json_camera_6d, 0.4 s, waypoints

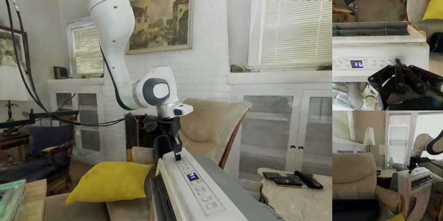R 46 182 645, 19 97 16, -19 -12 97, 1. Camera 514, 1 -99 -14
{"arm": {"position": [0.046, 0.182, 0.645], "rotation": [-0.962, 0.219, -0.160, -0.190, -0.121, 0.974], "gripper": 0.001}}

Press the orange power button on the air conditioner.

{"arm": {"position": [0.049, 0.186, 0.649], "rotation": [-0.960, 0.235, -0.152, -0.187, -0.134, 0.973], "gripper": 0.000}}
